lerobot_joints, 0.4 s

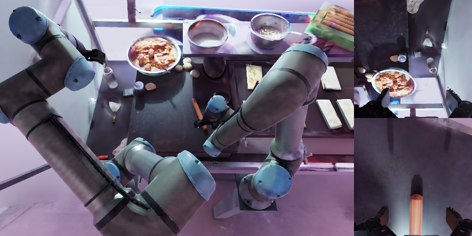R joints -40 -112 -145 -4 84 33, 374 -113 234, 18 6 -98, -31 95 0, 87. L joints -44 -52 -110 -85 69 43, 372 366 734, 51 2 -86, 1 100 3, 88. Camera -175 30 1289, 49 2 -87, 2 -100 -1
{"right_j1.pos": -39.7, "right_j2.pos": -111.7, "right_j3.pos": -144.9, "right_j4.pos": -4.4, "right_j5.pos": 83.8, "right_j6.pos": 32.6, "right_grip.pos": 99, "left_j1.pos": -43.9, "left_j2.pos": -52.0, "left_j3.pos": -110.1, "left_j4.pos": -85.4, "left_j5.pos": 68.9, "left_j6.pos": 43.5, "left_grip.pos": 100}

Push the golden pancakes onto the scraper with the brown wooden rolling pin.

{"right_j1.pos": -40.1, "right_j2.pos": -116.6, "right_j3.pos": -144.1, "right_j4.pos": -0.4, "right_j5.pos": 83.8, "right_j6.pos": 32.2, "right_grip.pos": 45, "left_j1.pos": -43.9, "left_j2.pos": -52.0, "left_j3.pos": -110.1, "left_j4.pos": -85.4, "left_j5.pos": 68.9, "left_j6.pos": 43.5, "left_grip.pos": 100}
